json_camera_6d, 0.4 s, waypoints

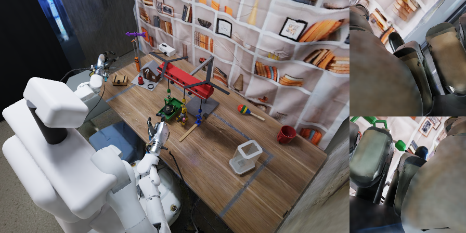R -114 3 1187, -44 -58 68, -88 41 -22, 31, tips -43 -141 242, -42 -181 242, -18 -139 143, 9 -133 147, 29 -139 138. L -395 -407 1479, 78 -41 48, -62 -64 46, 33, tips -15 153 233, -15 193 232, 1 151 133, 23 148 131, 42 154 122. Camera 1185, 0 -60 -80
{"right": {"position": [-0.114, 0.003, 1.187], "rotation": [0.149, 0.702, 0.697, -0.884, 0.410, -0.224], "gripper": 0.031, "thumb": [-0.043, -0.141, 0.242], "index": [-0.042, -0.181, 0.242], "middle": [-0.018, -0.139, 0.143], "ring": [0.009, -0.133, 0.147], "little": [0.029, -0.139, 0.138]}, "left": {"position": [-0.395, -0.407, 1.479], "rotation": [-0.117, 0.654, 0.748, -0.619, -0.637, 0.460], "gripper": 0.033, "thumb": [-0.015, 0.153, 0.233], "index": [-0.015, 0.193, 0.232], "middle": [0.001, 0.151, 0.133], "ring": [0.023, 0.148, 0.131], "little": [0.042, 0.154, 0.122]}}

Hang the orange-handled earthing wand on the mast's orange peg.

{"done": true}
